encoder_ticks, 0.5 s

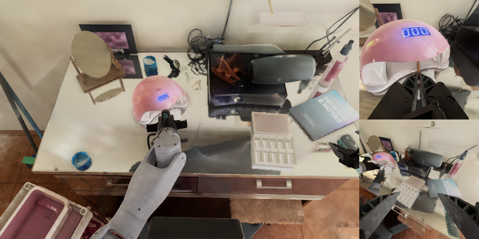R joints 11 33 -11 -120 65 33 31, 355 -394 229, 74 30 -59, 39 -92 2, 82. L joints 78 -84 -62 -88 -29 28 42, 566 105 15, 87 13 -47, 15 -99 0, 3. Camera 13 5 860, 53 5 -84, 3 -100 -4
2178,2422,1919,680,2790,2429,2404,82,2937,1090,1342,1046,1720,2369,2523,3

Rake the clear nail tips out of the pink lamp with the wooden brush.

2178,2422,1919,680,2790,2429,2404,82,2898,1154,1332,1055,1687,2407,2411,0
